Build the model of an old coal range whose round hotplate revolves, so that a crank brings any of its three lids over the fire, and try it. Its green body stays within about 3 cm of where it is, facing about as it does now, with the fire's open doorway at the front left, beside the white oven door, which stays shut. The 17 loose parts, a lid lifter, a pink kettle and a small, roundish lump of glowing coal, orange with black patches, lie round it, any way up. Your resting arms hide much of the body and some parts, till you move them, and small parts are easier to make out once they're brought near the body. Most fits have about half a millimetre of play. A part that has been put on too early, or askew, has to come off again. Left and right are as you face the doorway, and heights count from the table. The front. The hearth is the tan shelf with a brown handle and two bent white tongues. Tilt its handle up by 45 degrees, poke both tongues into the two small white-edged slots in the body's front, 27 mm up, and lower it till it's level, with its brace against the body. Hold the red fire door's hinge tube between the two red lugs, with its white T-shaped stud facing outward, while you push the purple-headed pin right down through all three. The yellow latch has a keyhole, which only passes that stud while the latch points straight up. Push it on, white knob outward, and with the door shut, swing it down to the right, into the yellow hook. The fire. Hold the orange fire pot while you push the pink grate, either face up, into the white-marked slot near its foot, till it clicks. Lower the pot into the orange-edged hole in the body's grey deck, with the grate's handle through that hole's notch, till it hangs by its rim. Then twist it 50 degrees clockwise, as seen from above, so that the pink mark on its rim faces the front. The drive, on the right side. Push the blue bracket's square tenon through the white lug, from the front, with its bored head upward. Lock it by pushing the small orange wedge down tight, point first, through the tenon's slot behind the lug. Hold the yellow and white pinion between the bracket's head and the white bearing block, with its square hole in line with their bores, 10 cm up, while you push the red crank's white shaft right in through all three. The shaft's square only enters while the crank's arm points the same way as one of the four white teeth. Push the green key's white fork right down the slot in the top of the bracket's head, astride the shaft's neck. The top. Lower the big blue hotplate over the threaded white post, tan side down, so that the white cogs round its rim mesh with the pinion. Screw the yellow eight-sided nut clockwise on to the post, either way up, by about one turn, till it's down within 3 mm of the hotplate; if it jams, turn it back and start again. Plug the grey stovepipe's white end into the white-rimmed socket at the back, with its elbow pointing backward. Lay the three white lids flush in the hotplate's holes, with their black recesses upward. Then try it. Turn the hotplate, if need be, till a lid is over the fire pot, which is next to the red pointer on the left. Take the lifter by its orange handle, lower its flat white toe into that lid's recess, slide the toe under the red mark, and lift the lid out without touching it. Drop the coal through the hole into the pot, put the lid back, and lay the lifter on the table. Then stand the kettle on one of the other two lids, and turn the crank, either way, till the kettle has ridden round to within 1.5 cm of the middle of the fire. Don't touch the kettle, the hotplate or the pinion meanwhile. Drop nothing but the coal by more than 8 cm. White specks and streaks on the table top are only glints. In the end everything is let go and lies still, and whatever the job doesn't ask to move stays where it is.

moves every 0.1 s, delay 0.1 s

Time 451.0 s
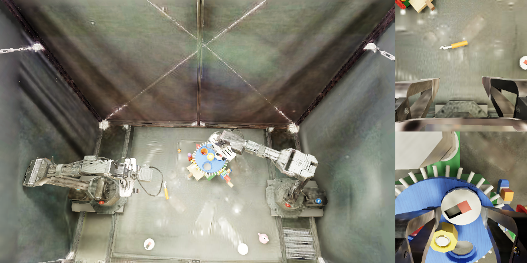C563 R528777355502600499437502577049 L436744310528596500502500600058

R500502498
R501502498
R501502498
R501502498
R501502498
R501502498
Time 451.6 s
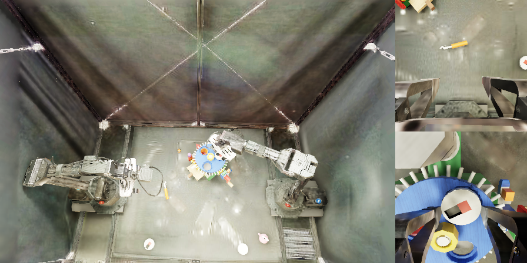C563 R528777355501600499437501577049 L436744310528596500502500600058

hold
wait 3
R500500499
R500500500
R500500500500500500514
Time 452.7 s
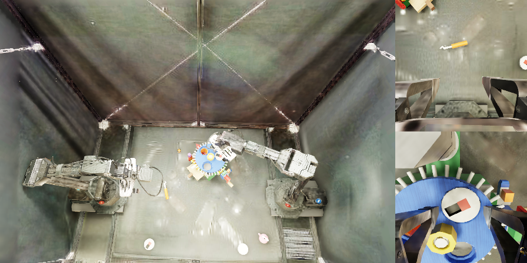C563 R528777355501600499436502577057 L436744310528596500502500600058

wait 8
R499493500
R498486501501500501500
R498477501
R496470502
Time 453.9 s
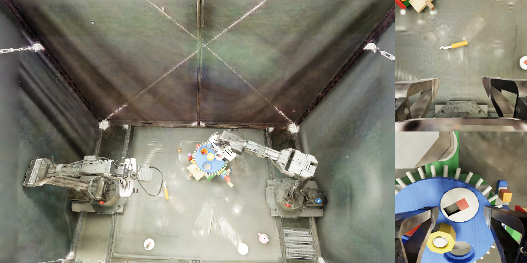C563 R529776355503600498436503577057 L436744310528596500502500600058

R497468501
R499470500501500501500
R498478501
R498485501
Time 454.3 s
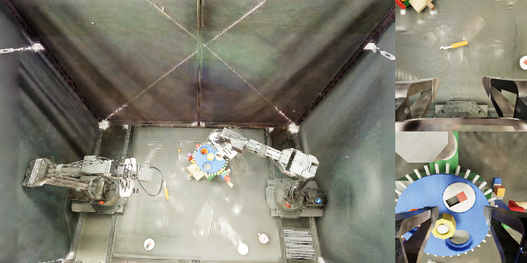C563 R529770355504600498436504577057 L436744310528596500502500600058

R497488501
R497489502
R497490501
R497490501
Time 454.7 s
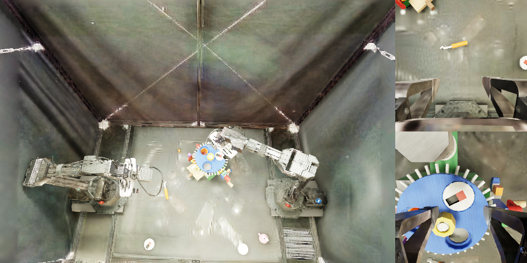C563 R529769355504600498436504577057 L436744310528596500502500600058

R498492501
R499495501
R499498500
hold
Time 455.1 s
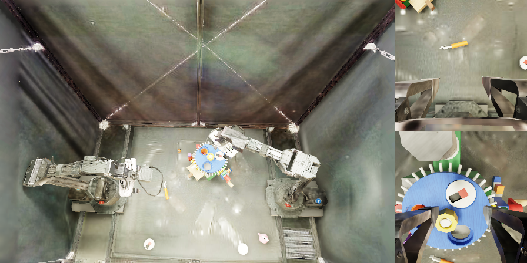C563 R528767355502600499436502577057 L436744310528596500502500600058

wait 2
R504503485499491500500 L500511491502511502500
R509507470499481499500 L500521482504520504500
R513514454498471498500 L500531471507532506500
R515519445498465497500 L499535467508537507500
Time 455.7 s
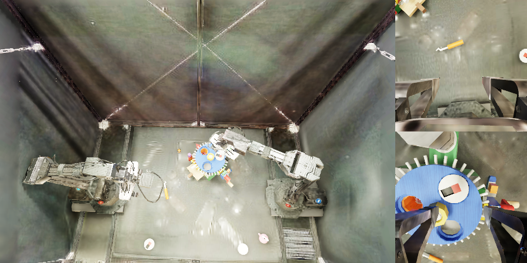C563 R529767349502600500425501566057 L436748306526596498518497598058

R516522443498462497500 L498536465509539507500
R517522443498461497500 L498536465509539507500
R517522446498462497500 L499537464509540507500
R517523447498462497500 L498537464510539507500
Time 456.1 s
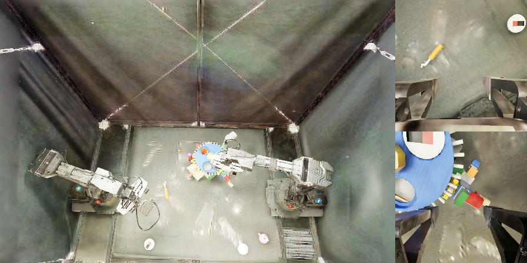C563 R534772330503600500403503524057 L437759293518598498563490577058

R517522449499462498500 L500535463510539506500
R517522449499462498500 L500535462510539506500
R517521451499462498500 L501536461509539506500
R517522452499462497500 L501536460509539505500
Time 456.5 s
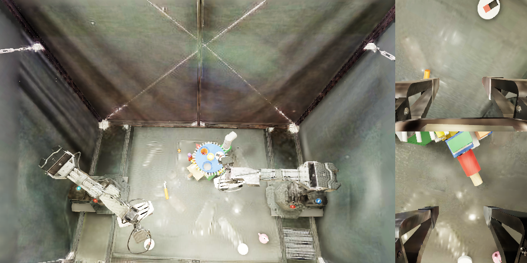C563 R538777311503600501403503475057 L437772279510599504593489536058

R517523453499462497500 L502536458508539504500
R517525453499462496500 L503535456508540504500
R518525454499462496500 L503537454507540503500
R518526455500462496500 L503538453506539503500
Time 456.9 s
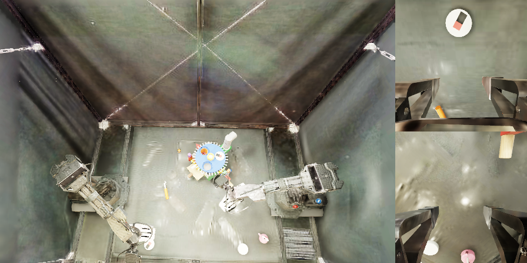C563 R541782294503600501426503433057 L438786265507599511599495486058

R518527455500462496500 L502533458504535502500
R518526455500462496500 L502528463503531501500
R516524454500462497500 L501514477502518500500
R514522453500462498500 L501503489500507500500
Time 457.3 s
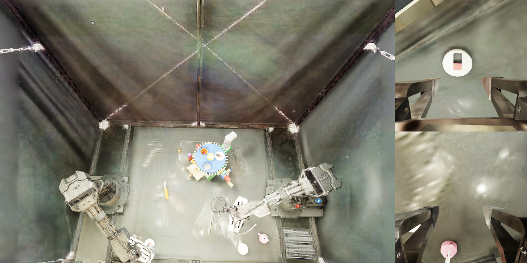C563 R545787277502600502467503406057 L438799251508599515584501446058

R514522453500462499500 L502497497
R514522453500461499500 L502496500
R514522451499461499500 L501496500
R515522450499462500500 L501496500
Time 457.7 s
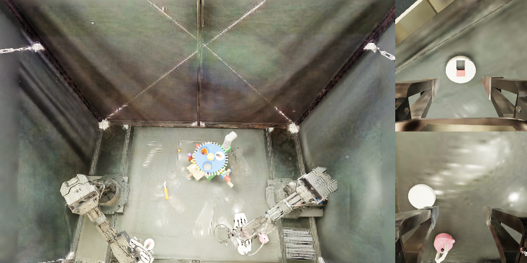C563 R550793260500600502516502401057 L438800249509598515582501443058

R514520456499467500500 L501496500
R514518462499471500500 L501496500
R508513478500484499500 L501496500
R504509491500494499500 L501497500
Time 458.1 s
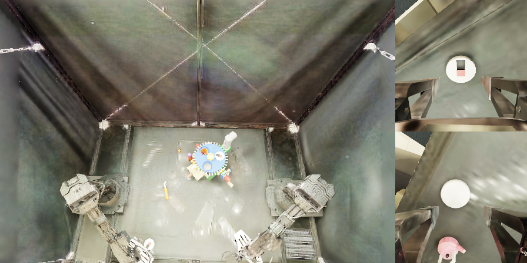C563 R554797245498600500553501415057 L438799249509599515582501443058

R501507499
R501507501
R502507501
R502507501
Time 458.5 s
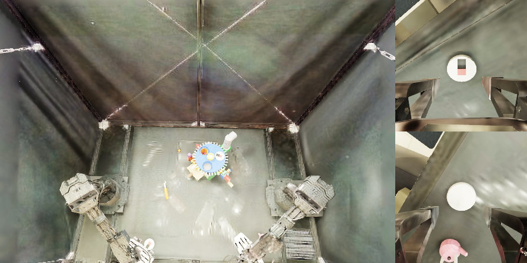C563 R554797244497600499556501417057 L438799249509599514582500443058

R502506501
R501504501
R501503502
R501502502
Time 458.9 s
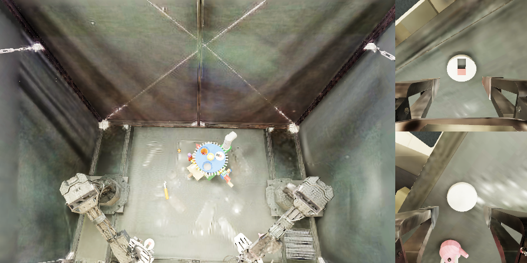C563 R555798244498600500556501417057 L438799249509599514582500443058

hold
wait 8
R501510501501500499500 L499510503501500500500
R503520503502500499500 L499520506502500501500
R503527502 L498528508
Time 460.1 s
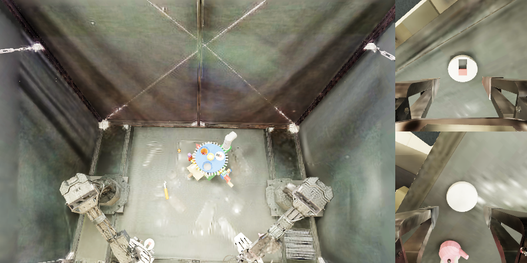C563 R555801244499600500556501417057 L439799249510599513582500443058

R501527502 L499533510503500502500
R498519499 L500525507501500501500
R496510497499500501500 L501518505501500500500
R497504497 L500511504
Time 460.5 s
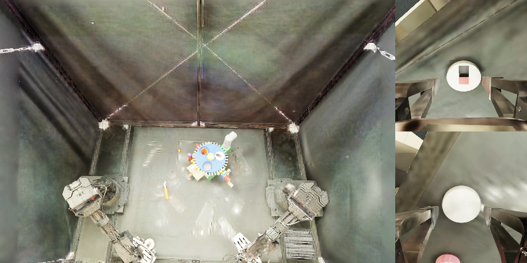C563 R555809244500600501556501417057 L440807249510599513581499442058

R498501498 L498508505
L497507506
L496508507
L496508507
